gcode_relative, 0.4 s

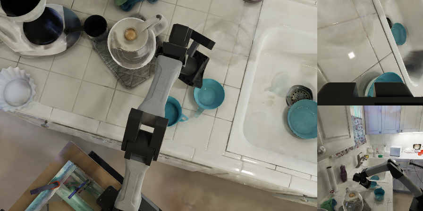R 450 94 34, 38 -51 -77, -6 -85 53, 2. Camera 148 -1 1252, 14 12 -98, 66 -75 0

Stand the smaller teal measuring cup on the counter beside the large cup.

G91 G1 X-0.4 Y0.3 Z-0.6 A-0.2 B0.1 C0.0 S0.0
